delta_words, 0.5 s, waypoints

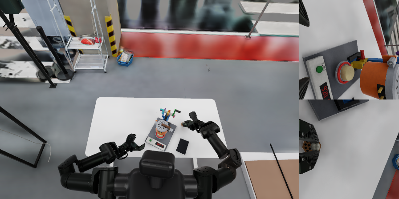R 342 1360 672, -35 77 54, 84 0 54, 17. L -37 1316 504, 56 57 60, 73 0 -68, 96. Camera 1399, 2 83 56, 100 -2 0

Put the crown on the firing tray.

R down 11 near 1 tipaway 0 close 17 L tipaway 0
